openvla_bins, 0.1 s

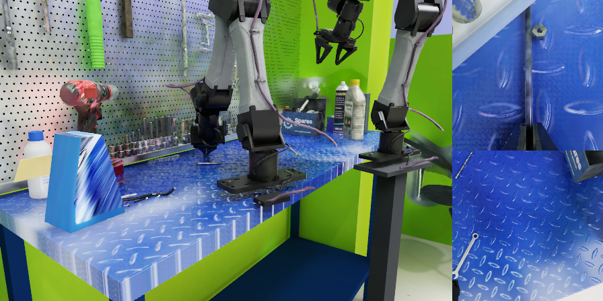R 352 -308 1170, -25 79 56, 84 -10 53, 90. L -65 2 1099, -9 59 81, 99 -3 13, 4. Camera 241, -1 -98 -21

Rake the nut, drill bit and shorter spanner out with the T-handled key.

128 128 128 128 128 128 255 134 128 130 128 131 129 1
